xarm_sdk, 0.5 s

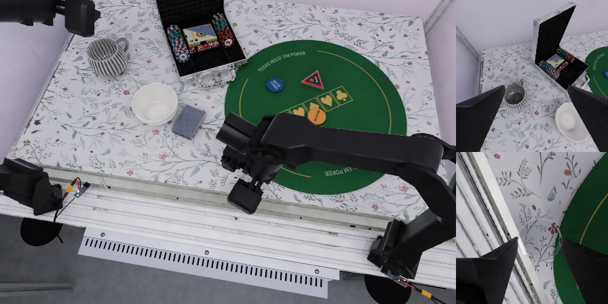R 117 -86 42, 4 13 -99, 94 -35 -1, 53. L 340 321 275, 74 -18 -64, -24 -97 0, 86. Camera -112 -67 694, 40 7 -91, 16 -99 -1
right.set_servo_cartesian([117.1, -86.5, 42.3, -179.6, -7.6, 69.7])
right.set_gripper_position(525)
left.set_servo_cartesian([340.4, 320.7, 275.2, -179.8, -49.9, -13.8])
left.set_gripper_position(850)

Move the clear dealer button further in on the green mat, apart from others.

right.set_servo_cartesian([188.7, -190.8, 68.0, -179.6, -7.4, 47.3])
right.set_gripper_position(461)
